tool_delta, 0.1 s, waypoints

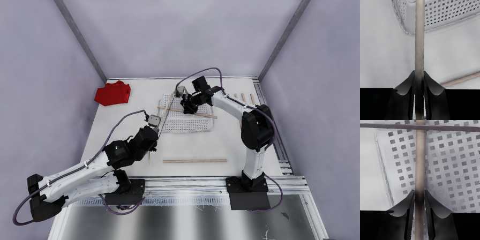R 17 736 498, -69 71 16, 22 -1 98, 14. L -136 681 304, 21 61 76, 95 5 -30, 10. Camera 860, -1 86 51, 100 2 0

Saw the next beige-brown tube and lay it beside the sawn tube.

R500500500501500500486 L568513538502511490490
